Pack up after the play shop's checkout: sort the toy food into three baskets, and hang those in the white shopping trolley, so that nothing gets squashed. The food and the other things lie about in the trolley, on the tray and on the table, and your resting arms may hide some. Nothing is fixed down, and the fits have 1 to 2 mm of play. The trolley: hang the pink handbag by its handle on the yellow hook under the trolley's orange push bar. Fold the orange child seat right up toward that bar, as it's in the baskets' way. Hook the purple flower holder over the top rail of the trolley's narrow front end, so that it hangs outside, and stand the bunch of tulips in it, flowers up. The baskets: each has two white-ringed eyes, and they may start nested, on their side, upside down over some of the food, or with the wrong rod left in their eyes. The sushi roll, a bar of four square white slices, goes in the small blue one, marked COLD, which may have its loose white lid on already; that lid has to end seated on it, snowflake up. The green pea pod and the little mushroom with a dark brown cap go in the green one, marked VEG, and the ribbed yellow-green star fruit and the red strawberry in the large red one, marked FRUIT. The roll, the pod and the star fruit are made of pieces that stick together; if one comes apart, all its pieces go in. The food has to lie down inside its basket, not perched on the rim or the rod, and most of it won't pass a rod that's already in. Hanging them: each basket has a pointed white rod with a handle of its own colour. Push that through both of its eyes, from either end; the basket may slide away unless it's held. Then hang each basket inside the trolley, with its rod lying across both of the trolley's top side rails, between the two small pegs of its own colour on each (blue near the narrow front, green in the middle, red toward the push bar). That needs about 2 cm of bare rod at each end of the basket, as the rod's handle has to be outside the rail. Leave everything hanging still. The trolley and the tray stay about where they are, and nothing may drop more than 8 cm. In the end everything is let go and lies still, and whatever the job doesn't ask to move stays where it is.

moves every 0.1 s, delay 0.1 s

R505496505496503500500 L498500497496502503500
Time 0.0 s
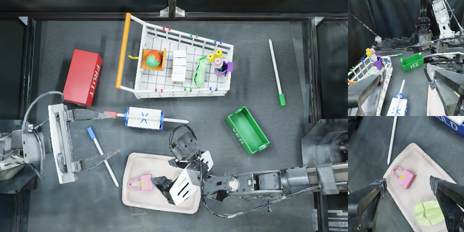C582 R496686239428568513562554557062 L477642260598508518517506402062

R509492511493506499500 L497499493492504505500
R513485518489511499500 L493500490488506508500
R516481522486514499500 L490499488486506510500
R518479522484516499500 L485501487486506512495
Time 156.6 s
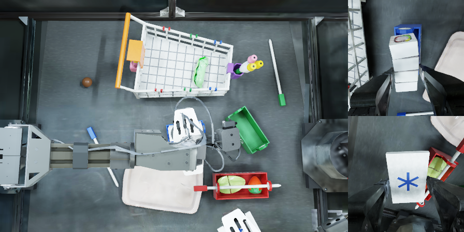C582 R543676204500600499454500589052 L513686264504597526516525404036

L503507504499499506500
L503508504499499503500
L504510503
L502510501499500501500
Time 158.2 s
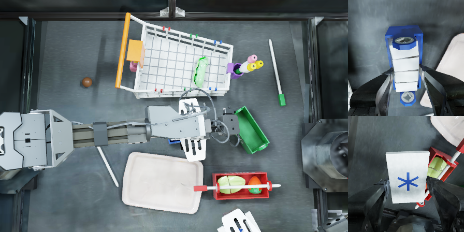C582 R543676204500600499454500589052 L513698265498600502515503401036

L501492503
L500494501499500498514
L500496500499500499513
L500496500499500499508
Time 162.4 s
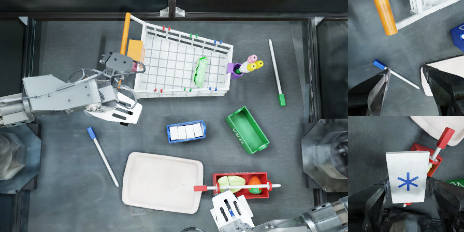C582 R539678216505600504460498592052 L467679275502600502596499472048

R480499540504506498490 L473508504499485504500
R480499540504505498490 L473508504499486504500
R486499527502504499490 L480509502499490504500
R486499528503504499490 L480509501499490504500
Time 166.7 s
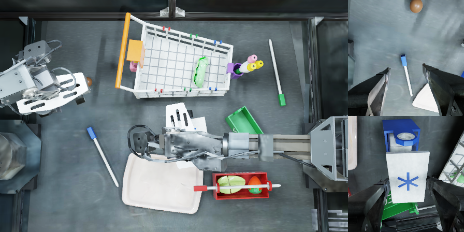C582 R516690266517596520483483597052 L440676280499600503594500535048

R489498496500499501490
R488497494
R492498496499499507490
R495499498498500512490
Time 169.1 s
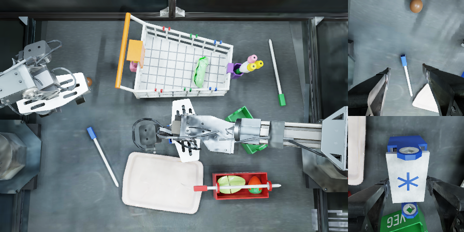C582 R514698265500600503487497599052 L440676280499600503594500535048

R496502497
R496501497
R495501498499499501514
R496501499499499501510
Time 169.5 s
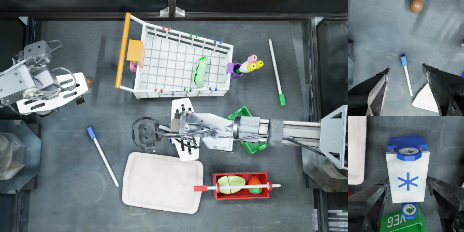C582 R514698265501600502487499599052 L440676280499600503594500535048

R496500500499499501508
R497497500
R497483500
R498469500
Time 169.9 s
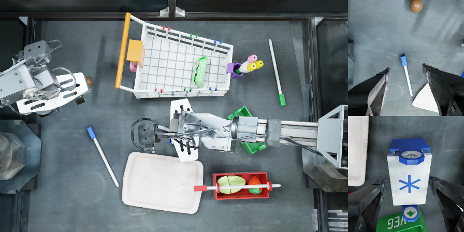C582 R513699265501600500486500599061 L440676280499600503594500535048

R498465500
R497465501
R497475501
R497484501
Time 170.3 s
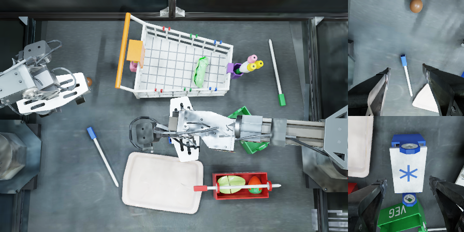C582 R513692265502600500486500599061 L440676280499600503594500535048

R497488501
R498489501
R498489501
R498489501
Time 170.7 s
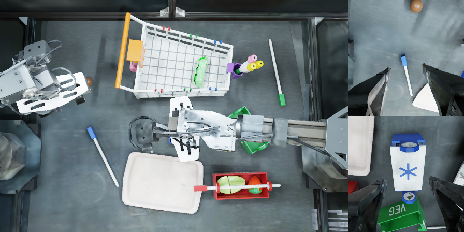C582 R513691265502600500486500599061 L440676280499600503594500535048

R498492500
R498496500
R499498500
hold
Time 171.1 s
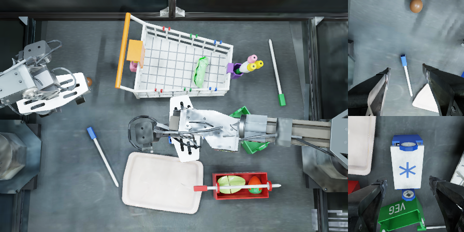C582 R513689265500600500486500599061 L440676280499600503594500535048

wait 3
R501492504501495500500
R502483506500491500500
R505475515500485500496
R507472524500482500500
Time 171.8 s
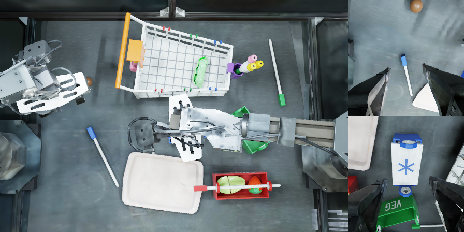C582 R513685266500600501477499597060 L440676280499600503594500535048

R509474532500480500494
R510478535500480499500
R507487524500487499500
R507490525500487499500
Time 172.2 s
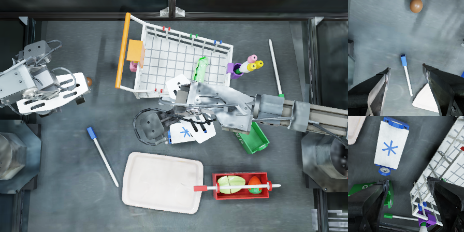C582 R516676276500600501453499588055 L440676280499600503594500535048

R508490529500483500500
R507492523499488500500
R509497528499488499493
R509502532499483498493
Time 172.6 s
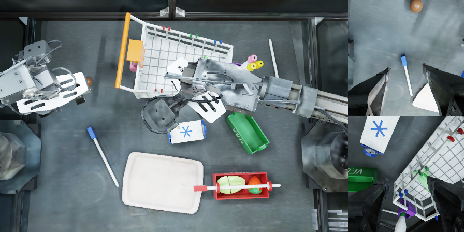C582 R518673285500600501437499578053 L440676280499600503594500535048

R507504524499488498500
R508508528499488498500
R509512532499483498500
R506511524499488498500
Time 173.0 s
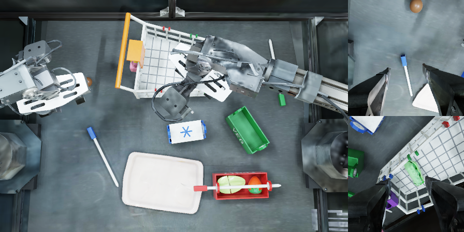C582 R520672295499600501423499563048 L440676280499600503594500535048

R509518523498490497500
R509524519498487497500
R509527518498487497500
R508523511498493497500
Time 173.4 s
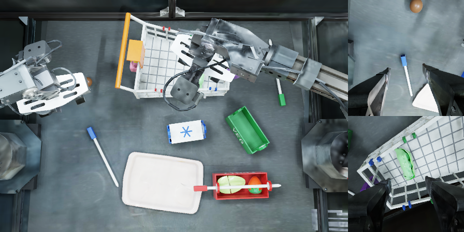C582 R522674304499600501413499549048 L440676280499600503594500535048

R507523507498493497500
R506524503498491497500
R505525503498491497500
R506524504498493497500
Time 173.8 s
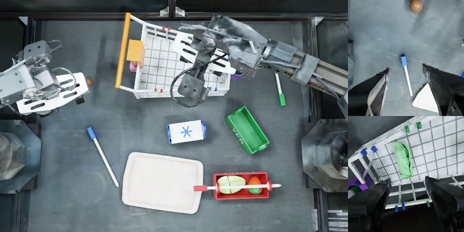C582 R523678307499600501408498539048 L440676280499600503594500535048

R506521502498495497500
R506521500498497497500
R505521500498499497500
R504521499
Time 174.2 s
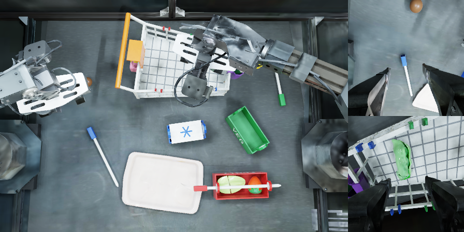C582 R523681309498600502405498532048 L440676280499600503594500535048

R505521499498500497500
R506518499
R506515499498500497500
R506514498498500497500
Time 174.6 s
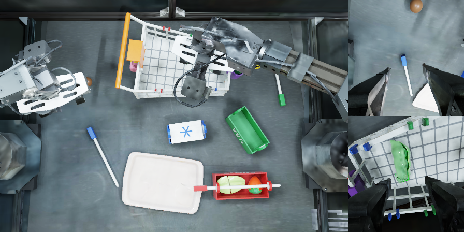C582 R522684309498600502405497532048 L440676280499600503594500535048

R506513498498500497500
R507513497498500497500
R506512498498501497500
R505510498498501497500
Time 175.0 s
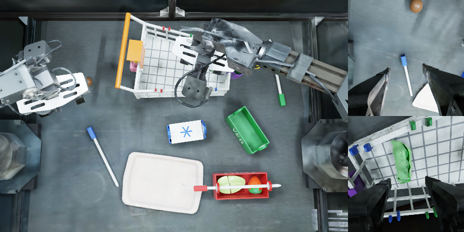C582 R523685309499600501405498531048 L440676280499600503594500535048

R503506499
R502503499
hold
hold
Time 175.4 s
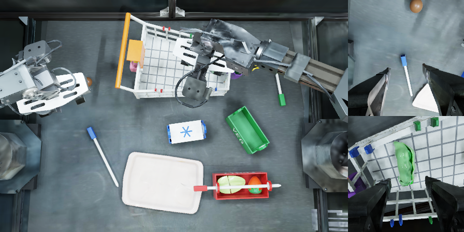C582 R524687309500600500405500532048 L440676280499600503594500535048

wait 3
R500510499500499501500
R500520498
R499525499
R499525500
R500519500
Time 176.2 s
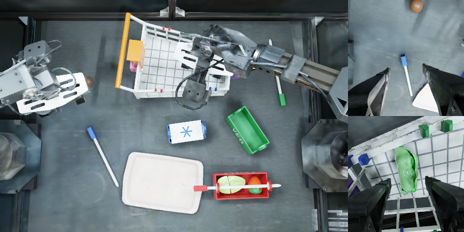C582 R524693308500600500405500532048 L440676280499600503594500535048

R499514500
R499509500
R499507500
R500505500
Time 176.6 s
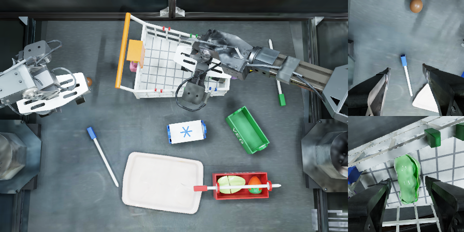C582 R524698308500600500405500532048 L440676280499600503594500535048

R500503500
R499502500500498500477
R500501501500498499477
R500500501501498500488
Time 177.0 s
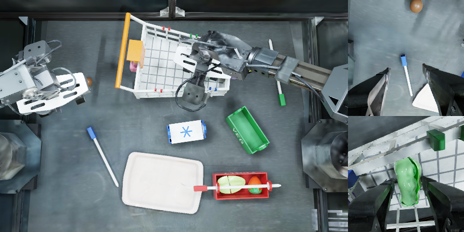C582 R524699308500600500405500532036 L440676280499600503594500535048

R499499501501499500492
R499500501501499500492
R499500501501499500492
R497486501501499501490
R495472502501499503490
R495467501501500503490
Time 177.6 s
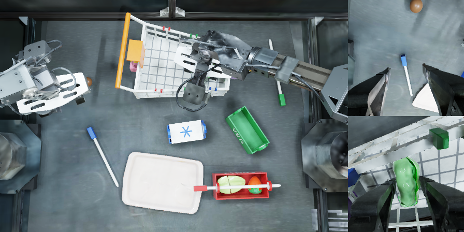C582 R525699308501600500405501531034 L440676280499600503594500535048

R497464501501500502490
R498471500
R499478500501500501490
R498484501
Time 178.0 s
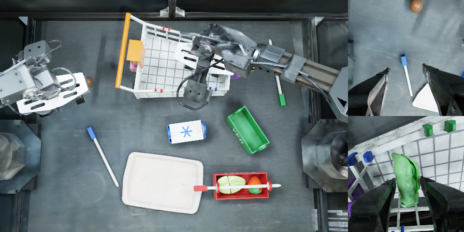C582 R525691308502600499405502530034 L440676280499600503594500535048

R497487501
R495488501
R495488501
R495488502
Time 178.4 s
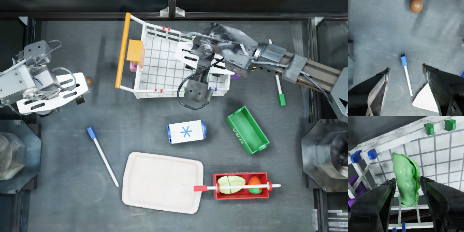C582 R525690308502600499405502530034 L440676280499600503594500535048

R497491501
R498495500
R499498500
hold
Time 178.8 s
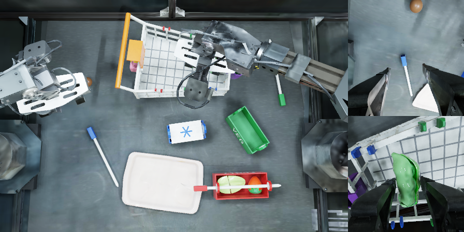C582 R524688308500600500405500530034 L440676280499600503594500535048

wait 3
R500487499499496500490 L503509490500498501493
R500474498498492500490 L507518480499498501493
R505468492498488499490 L508527472499497501485
R511469487497487499490 L507530470499496501489
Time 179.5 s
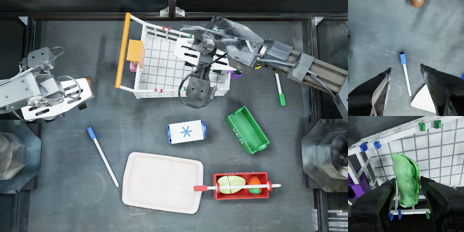C582 R525682308501600499403501524034 L442679276499600502593500538039

R513472486498487499490 L506529472500496501494
R517479480499486499490 L504531477500496501500
R523486473500484499490 L502533482500495500500
R523493470500484499490 L501531486500496500500
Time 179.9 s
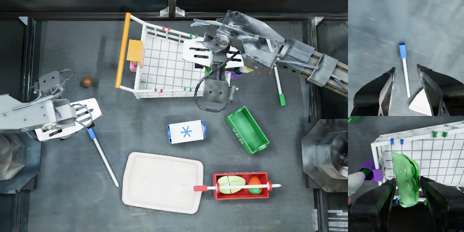C582 R528672304500600498401501511034 L445688267499600502591500542031

R524500468500485499490 L499524492
R526506467500485498490 L498519497
R527510465500484498490 L497516500500499501500
R519510476499489498490 L496511500
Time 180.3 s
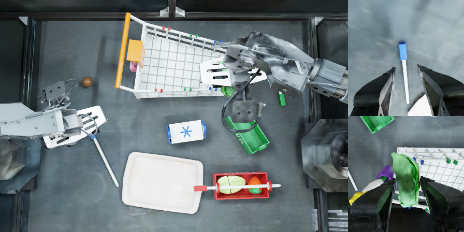C582 R537669294500600500400500493034 L446696264500600502589499545031

R519512476499489497490 L495507500
R523515472499487497490 L496504500
R526517466500484497490 L496503500
R527519465500483497490 L496503500
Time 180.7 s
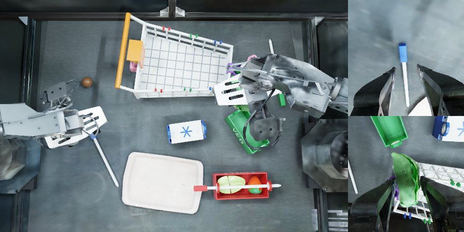C582 R545670284499600500403500476034 L446698264500600502589499545031

R528521466499483497490 L496502500
R527521470499484497490 L497502500
R525526473499484497490 L497501500
R523531475499484497490 L499501500
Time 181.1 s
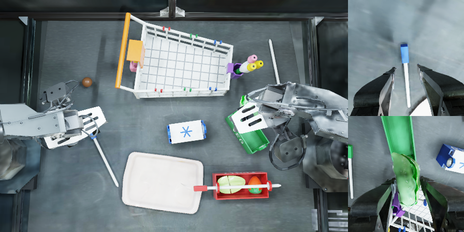C582 R553674273499600501409499458034 L446699264499600502589500545031

R517535483499489495490
R512537490499494494490
R508534496499497495490
R507532497499497495490
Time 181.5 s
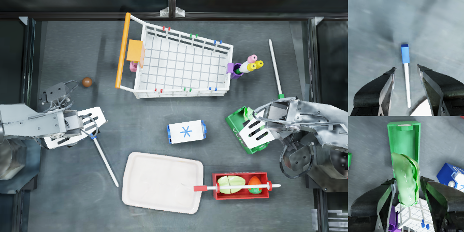C582 R557682268499600501414499448034 L445699264499600502589500545031

R507530497499498495490
R507529497498498495490
R507530497499498495490
R507531497499499495490
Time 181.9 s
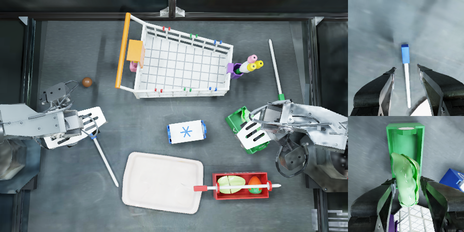C582 R557689268499600501415500447034 L445699264499600502589500545031

R507530497499499495490
R508529496499499495490
R508524497499499495490
R508521496499499495490
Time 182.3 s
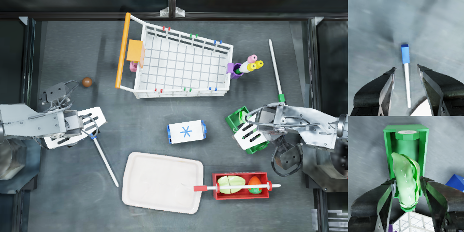C582 R557695268499600501415500447034 L445699264499600502589500545031

R509517497499499495490
R509515496498499496490
R506510498499500497514
R503505501499500498511
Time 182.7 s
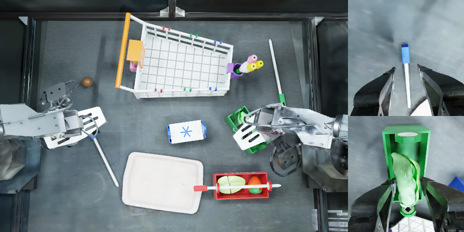C582 R557697268499600501415500447035 L445699264499600502589500545031

R503504501499500498507
R503505500
R504498499
R503492499
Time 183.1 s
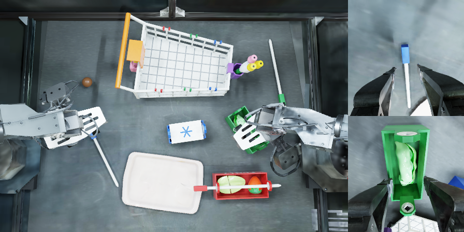C582 R557696268498600501415499447044 L445699264499600502589500545031

R503490499500500497500
R503492499500499497500
R503494500
R502496500
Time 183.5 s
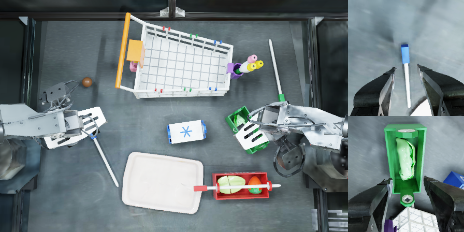C582 R557691268498600501415499447044 L445699264499600502589500545031

R503498500499500497500
R502497500
R502497500
R502499500
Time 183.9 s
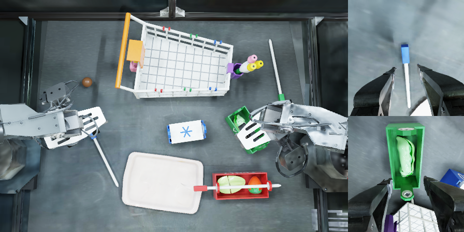C582 R557688268498600501415499447044 L445699264499600502589500545031

R502502500
R502505500
R502506500
R502506500
